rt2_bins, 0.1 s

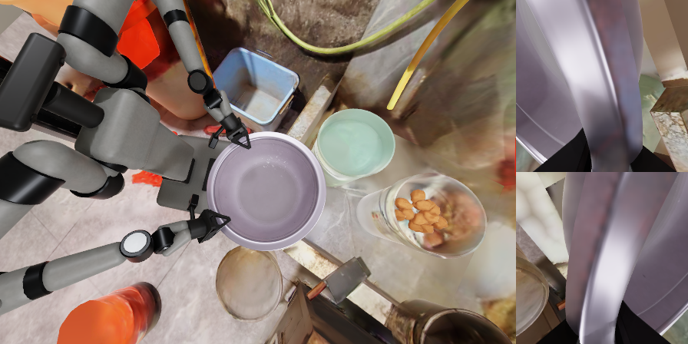R 292 -206 470, 58 28 -77, 52 60 61, 15. L 313 75 465, 51 -40 -76, -40 68 -62, 15. Camera 465 -149 1063, -16 21 -97, 98 17 -12

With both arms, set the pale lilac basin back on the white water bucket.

0 131 129 131 129 128 130 255 130 130 131 128 128 130 255
